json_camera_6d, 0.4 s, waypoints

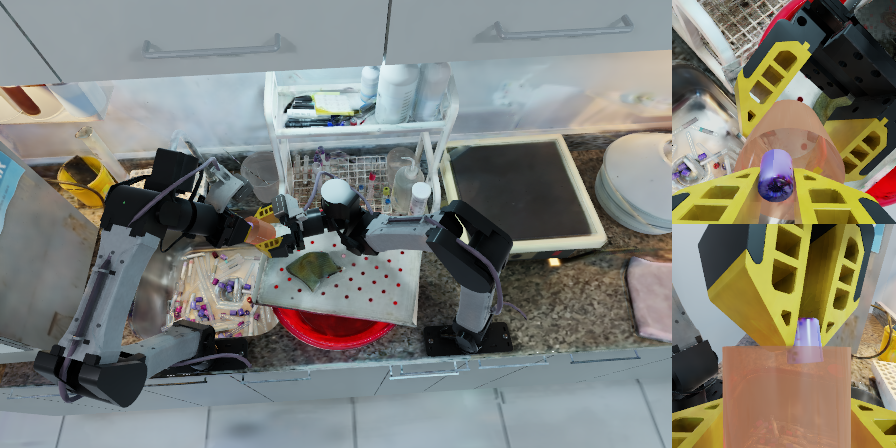R -159 20 828, -97 21 -9, -23 -89 39, 50. L -185 7 794, 55 15 82, 72 42 -56, 14. Camera 967, -2 -48 -88
{"right": {"position": [-0.159, 0.020, 0.828], "rotation": [-0.002, -0.403, -0.915, -0.228, -0.891, 0.393], "gripper": 0.050}, "left": {"position": [-0.185, 0.007, 0.794], "rotation": [0.428, -0.895, -0.122, 0.717, 0.419, -0.558], "gripper": 0.014}}

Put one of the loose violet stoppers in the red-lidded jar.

{"right": {"position": [-0.159, 0.020, 0.829], "rotation": [-0.003, -0.404, -0.915, -0.228, -0.891, 0.394], "gripper": 0.030}, "left": {"position": [-0.185, 0.010, 0.789], "rotation": [0.423, -0.896, -0.132, 0.720, 0.421, -0.551], "gripper": 0.008}}
